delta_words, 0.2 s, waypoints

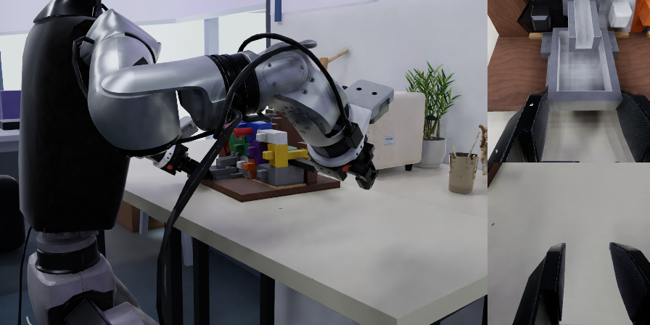R 142 137 620, 42 59 70, 74 22 -63, 34. L -81 212 994, 75 51 42, 48 1 -87, 48. Camera 236, 0 19 98, 100 0 0

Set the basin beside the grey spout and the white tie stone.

R right 1 down 1 tipaway 0 open 1 L right 5 up 1 away 4 tipaway 0 close 13
